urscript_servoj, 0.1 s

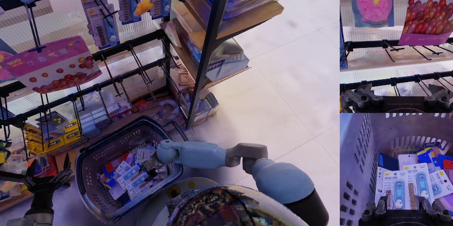R joints -41 69 -31 87 -18 -26 -48, 284 114 280, -4 55 -84, 99 16 5, 48. L joints 95 -61 -71 -136 -42 33 21, 419 326 720, 93 -25 -25, -26 -96 -1, 104. Camera 121 27 1378, 36 -18 -91, -45 -89 0
servoj([-0.7095, 1.2088, -0.5434, 1.5162, -0.3149, -0.4571, -0.8299]) # right
rq_move(136) # right
servoj([1.6643, -1.0712, -1.2416, -2.3661, -0.7283, 0.5725, 0.3677]) # left
rq_move(0) # left

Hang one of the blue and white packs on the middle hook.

servoj([-0.7104, 1.2119, -0.5416, 1.5107, -0.3158, -0.4552, -0.8302]) # right
rq_move(138) # right
